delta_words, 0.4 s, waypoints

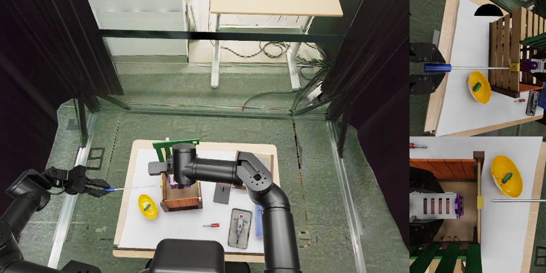R -115 1144 381, -9 100 1, -10 -2 99, 45. L -445 1148 337, 59 81 6, 10 0 -99, 17. Camera 1292, 0 88 47, 100 0 0

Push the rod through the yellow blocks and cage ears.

R down 28 near 6 tipnear 1 close 45 L right 0 tipaway 0 close 17
